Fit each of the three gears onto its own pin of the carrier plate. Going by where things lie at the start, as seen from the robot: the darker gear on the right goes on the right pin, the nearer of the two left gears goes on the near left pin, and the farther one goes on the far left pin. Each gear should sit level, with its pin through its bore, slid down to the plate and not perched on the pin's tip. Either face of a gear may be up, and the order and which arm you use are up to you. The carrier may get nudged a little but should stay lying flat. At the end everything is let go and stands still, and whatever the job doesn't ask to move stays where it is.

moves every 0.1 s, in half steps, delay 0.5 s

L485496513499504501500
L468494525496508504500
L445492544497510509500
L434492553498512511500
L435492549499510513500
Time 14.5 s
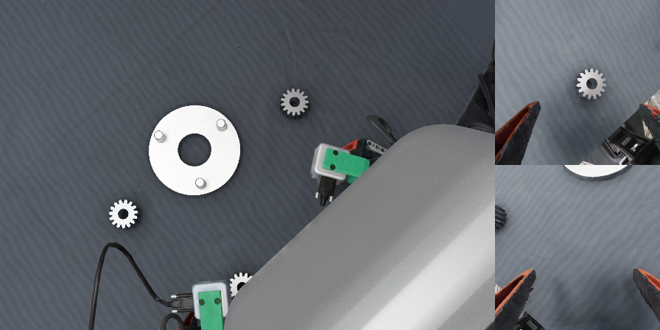C581 R533715278446584499524516596090 L498712238513587547598481509091

L435492549498508511490
L434496551496510510490
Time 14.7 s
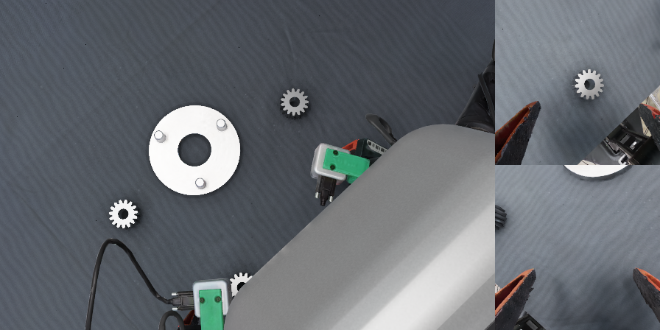C581 R533715278446584499524516596090 L497711240515588546598481505091

L433496555498510511495
L434500553496510510492
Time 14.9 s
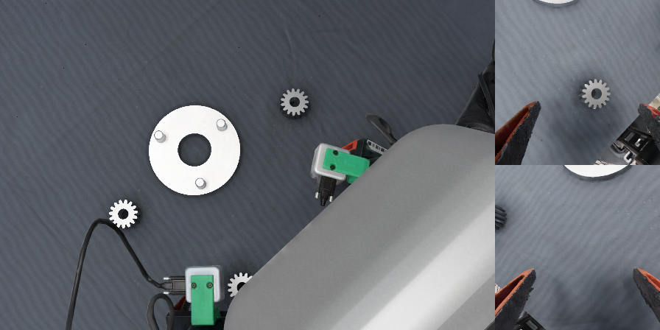C581 R533715278446584499524516596090 L492711244516588544599483499091

L435502552496510510493
L438502552497508509500
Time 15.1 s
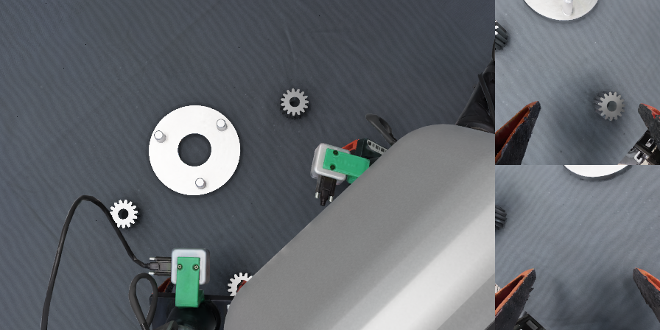C581 R533715278446584499524516596090 L488710248515589543599486495086

L441506552496510507492
L445510547496510507492
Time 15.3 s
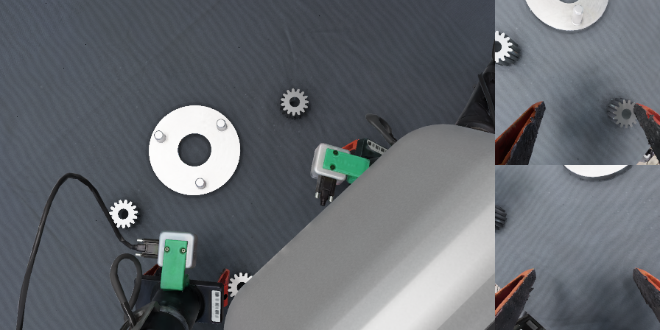C581 R533715278446584499524516596090 L481710253514590541599489490082

L452508543496508507500
L464506532496504504500
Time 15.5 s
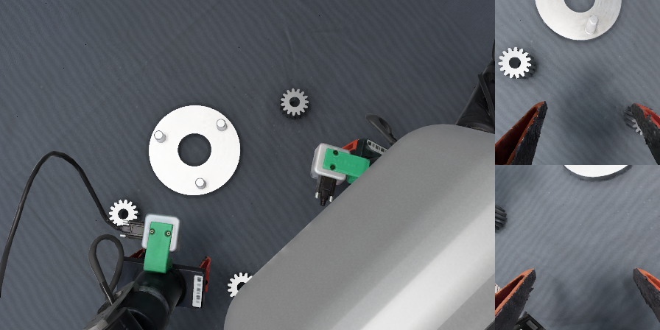C581 R533715278446584499524516596090 L476710258513591539599492485075

L471506528497502503500
L477508522497504503500
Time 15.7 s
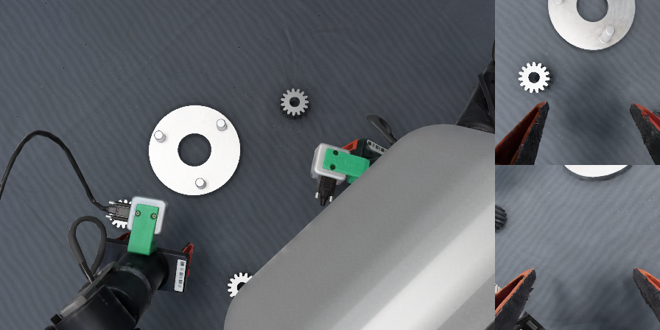C581 R533715278446584499524516596090 L472710261513591538598494481073

L479508516
L485506513499502501500
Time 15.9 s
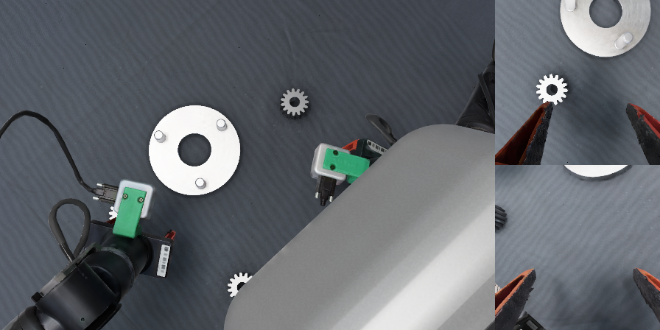C581 R533715278446584499524516596090 L466712266512592536597497476068

L485506510
L486506509499500501500
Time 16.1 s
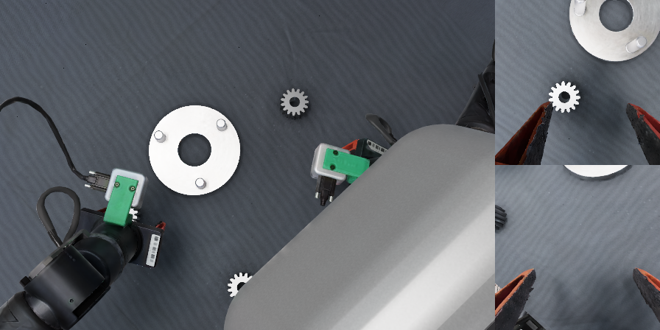C581 R533715278446584499524516596090 L464712269511593536597498474068

L486504509496500502500
L488504510496500502500
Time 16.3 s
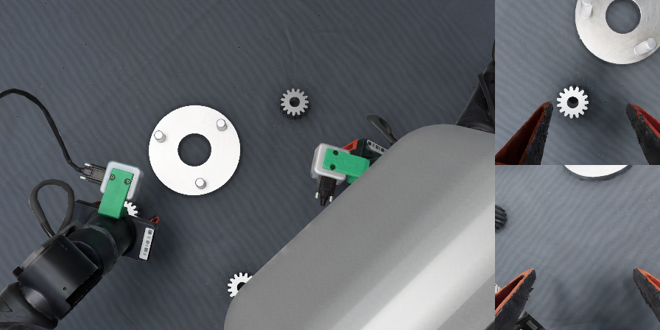C581 R533715278446584499524516596090 L461713271511593535596499472068

L489504509
L494504503
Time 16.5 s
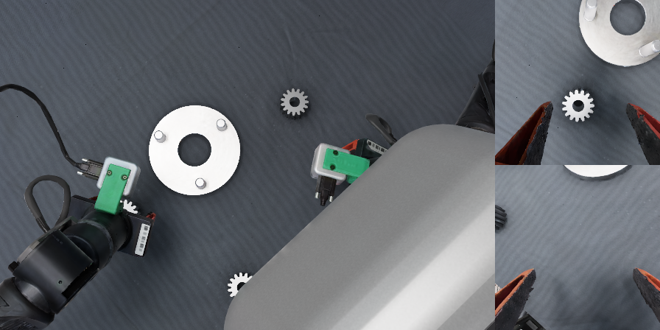C581 R533715278446584499524516596090 L460713272511593535596500471068

L496504499
L496502499
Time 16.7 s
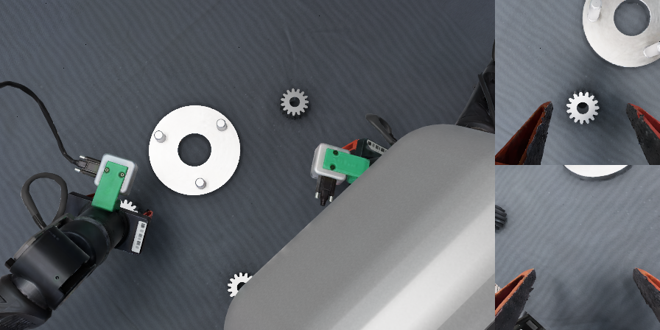C581 R533715278446584499524516596090 L459713273511593535595500470068

L496502499
hold
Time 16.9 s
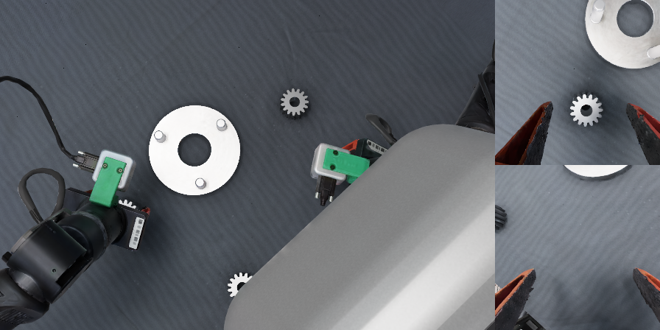C581 R533715278446584499524516596090 L458713274510593534595501469068

hold
hold
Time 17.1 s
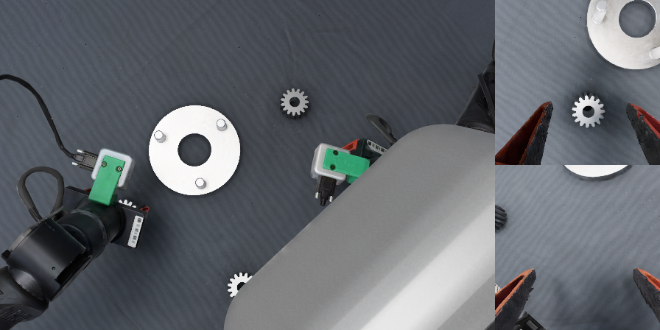C581 R533715278446584499524516596090 L458713274510593534595501469068

hold
L500518492
